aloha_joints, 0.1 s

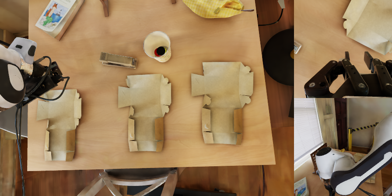R joints 35 41 -9 -90 7 130 -5, 616 325 93, -1 -1 -100, -49 87 -1, 37. Camera 459 -200 848, 12 24 -96, 2 -97 -24
[0.613, 0.718, -0.154, -1.574, 0.117, 2.270, -0.084, 0.43]

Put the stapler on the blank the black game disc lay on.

[0.535, 0.681, -0.123, -1.633, 0.103, 2.309, -0.314, 0.49]
